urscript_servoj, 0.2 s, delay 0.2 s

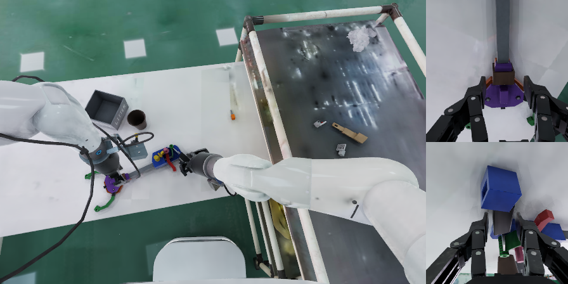R joints 67 -74 -96 78 -164 -38 -43, 332 63 18, 30 42 -86, -72 69 8, 34. L joints -92 56 102 -82 112 65 -80, 263 281 60, -10 8 -99, -90 -42 5, 48. Camera 138 0 809, 32 -6 -95, -2 -100 5
servoj([1.1758, -1.2999, -1.6804, 1.3544, -2.8663, -0.6594, -0.7495]) # right
rq_move(164) # right
servoj([-1.5976, 0.9727, 1.7716, -1.4318, 1.9500, 1.1294, -1.3946]) # left
rq_move(128) # left

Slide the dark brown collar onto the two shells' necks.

servoj([1.2410, -1.2337, -1.6932, 1.3942, -2.6910, -0.5918, -0.8710]) # right
rq_move(163) # right
servoj([-1.6247, 1.1083, 1.7954, -1.4166, 1.9846, 1.2468, -1.5267]) # left
rq_move(126) # left
